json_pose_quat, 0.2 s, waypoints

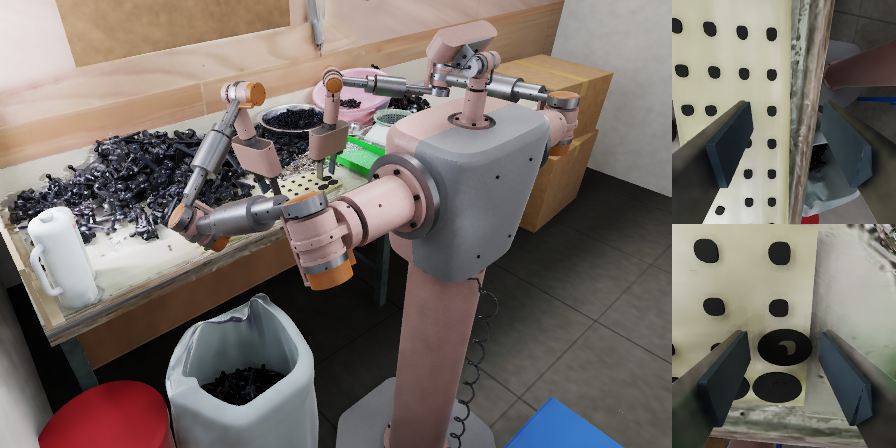R 547 -73 34, 9 4 -99, 12 -99 -3, 46. L 477 177 91, -9 -24 -97, -99 -12 12, 47. Camera -487 752 740, 63 -53 -56, -64 -77 0
{"right": {"position": [0.547, -0.073, 0.034], "rotation": [0.018, -0.997, -0.059, -0.049], "gripper": 0.046}, "left": {"position": [0.477, 0.177, 0.091], "rotation": [0.122, 0.746, -0.654, 0.044], "gripper": 0.047}}

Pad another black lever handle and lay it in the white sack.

{"right": {"position": [0.546, -0.073, 0.034], "rotation": [0.019, -0.997, -0.060, -0.048]}, "left": {"position": [0.510, 0.176, 0.092], "rotation": [0.118, 0.828, -0.543, 0.069], "gripper": 0.045}}
